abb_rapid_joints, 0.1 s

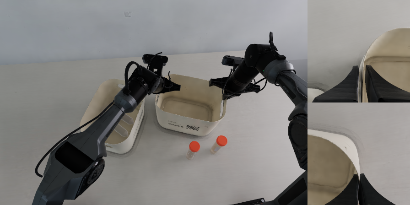R joints -7 107 -82 6 66 8, 383 -327 143, 10 6 -99, -30 -95 -9, 3. L joints -43 141 -133 8 53 -22, 471 -103 140, 47 -30 -83, -42 -90 9, 11. Camera 46 -1 733, 51 -9 -85, -18 -98 0
T_ROB_R: MoveAbsJ [-6.9,106.7,-82.5,6.0,65.6,8.4], vmax, fine, tool0;
T_ROB_R: g_MoveTo 3.3;
T_ROB_L: MoveAbsJ [-43.4,141.3,-133.4,8.3,53.2,-22.5], vmax, fine, tool0;
T_ROB_L: g_MoveTo 10.6;

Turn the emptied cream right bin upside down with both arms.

T_ROB_R: g_MoveTo 0.0;
T_ROB_L: MoveAbsJ [-43.3,141.1,-133.1,8.4,52.9,-22.7], vmax, fine, tool0;
T_ROB_L: g_MoveTo 0.0;
